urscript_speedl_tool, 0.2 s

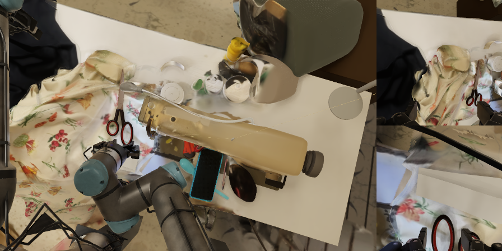R -209 1029 98, 5 93 36, -99 0 12, 53. L -421 789 362, 26 95 -17, 91 -30 -28, 88. Camera 1088, 0 99 15, 100 0 0

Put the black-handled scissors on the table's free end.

speedl(in_tool([-0.002, -0.003, -0.001, 0.00, 0.00, 0.00]), a=5) # right
rq_move(100) # right
speedl(in_tool([0.000, 0.000, 0.000, 0.00, 0.00, 0.00]), a=5) # left
rq_move(0) # left
